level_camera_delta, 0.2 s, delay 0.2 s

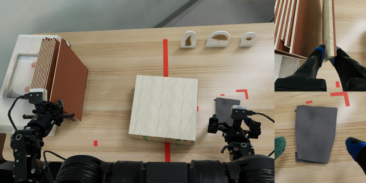R 250 884 244, 12 67 73, 99 -3 -13, 94. L -338 727 268, 8 64 76, 100 -9 -3, 5. Camera 928, -10 92 38, 99 11 0

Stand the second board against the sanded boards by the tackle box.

R500500500500500500501 L499521498498502500495
